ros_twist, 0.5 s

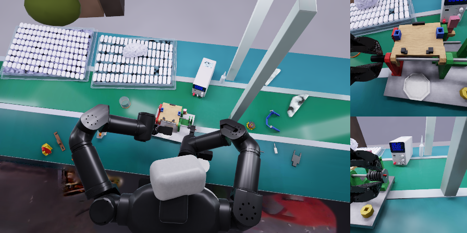R 435 -86 106, 81 -14 -57, -56 9 -82, 27. L 482 154 106, 50 -1 -86, -85 14 -50, 18. Camera 49 -5 1389, 34 2 -94, 5 -100 0

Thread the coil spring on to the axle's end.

right_twist: {linear: {x: 0.003, y: 0.014, z: 0.000}, angular: {x: 0.00, y: 0.00, z: 0.00}}
right_gripper: {position: 0.000}
left_twist: {linear: {x: 0.001, y: 0.001, z: 0.000}, angular: {x: 0.00, y: 0.00, z: 0.00}}
left_gripper: {position: 0.000}
